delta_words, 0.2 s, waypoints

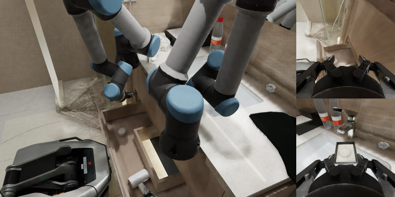R 380 568 864, 42 65 63, 83 0 -55, 77. L -141 803 972, 11 71 70, 98 -21 6, 85. Camera 1270, 0 64 77, 100 0 0

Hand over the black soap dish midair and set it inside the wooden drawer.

R left 33 up 5 away 14 ccw 18 close 40 L right 23 up 69 near 26 tipnear 3 cw 2 tipright 1 close 1
